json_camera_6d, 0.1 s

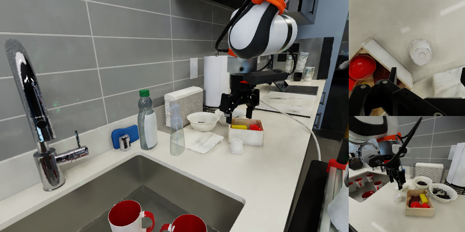R 224 18 632, 5 94 33, -90 18 -39, 88. Camera 352, -4 -94 -33
{"arm": {"position": [0.224, 0.018, 0.632], "rotation": [0.429, 0.281, -0.858, -0.902, 0.184, -0.391], "gripper": 0.088}}

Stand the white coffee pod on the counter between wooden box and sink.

{"done": true}
